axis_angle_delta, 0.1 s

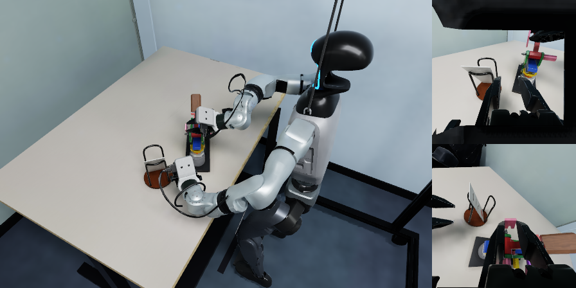R 328 168 202, 88 30 -38, 46 -73 50, 19. L 296 269 142, 76 -63 -16, -63 -77 0, 32. Camera -94 711 843, 35 -59 -73, -86 -52 1

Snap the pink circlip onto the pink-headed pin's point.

right position: -0.3 0.3 -0.3; rotation: 0.54 -0.28 0.80 1.6; gripper: 0.0
left position: 0.0 0.0 0.0; gripper: 3.4
